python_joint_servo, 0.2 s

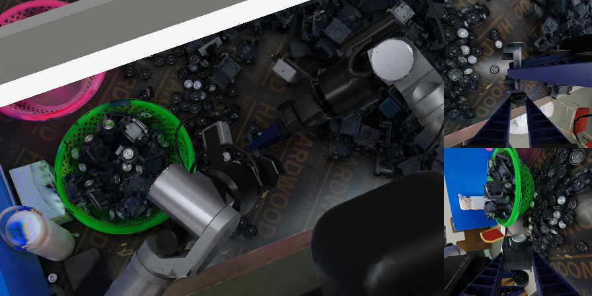R joints -28 -28 9 -88 -88 83 -79, 358 -40 151, 4 86 -50, 8 -51 -86, 40. L joints -31 28 -36 -123 -136 -82 -152, 307 -41 147, 23 -55 -80, -7 -83 55, 23. Camera 100 142 1211, 25 -11 -96, -41 -91 0
right.servo_j([-0.485, -0.491, 0.149, -1.527, -1.528, 1.448, -1.376])
right.gripper.move(0.040)
left.servo_j([-0.540, 0.492, -0.623, -2.153, -2.370, -1.428, -2.659])
left.gripper.move(0.023)

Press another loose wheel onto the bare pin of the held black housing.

right.gripper.move(0.015)
left.servo_j([-0.544, 0.490, -0.619, -2.148, -2.367, -1.430, -2.656])
left.gripper.move(0.004)
